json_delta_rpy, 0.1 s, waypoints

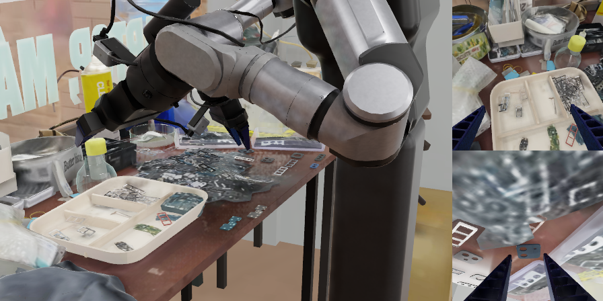R 316 -242 21, -22 -30 -93, 81 -59 0, 40. L 338 304 198, 77 -24 -58, -28 -96 4, 103. Camera -256 1139 502, 39 -87 -32, -91 -41 0

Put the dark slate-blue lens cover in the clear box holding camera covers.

{"right": {"position": {"x": -0.4, "y": -0.4, "z": -9.7}, "rotation": {"roll": 0.0, "pitch": 0.1, "yaw": 0.1}, "grip": 0.38}}
